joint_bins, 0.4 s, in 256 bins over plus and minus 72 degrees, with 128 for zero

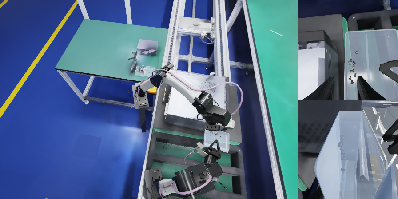R joints 8 106 24 75 -45 -96, 358 -142 146, 60 80 -9, 4 8 100, 30. L joints -50 120 113 -50 -15 -20, 372 -70 213, 53 -24 -81, -44 -90 -2, 27. Camera -42 -271 1035, 8 46 -88, 99 -17 0

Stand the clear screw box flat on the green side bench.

128 128 128 129 128 128 0 128 128 128 128 128 128 79
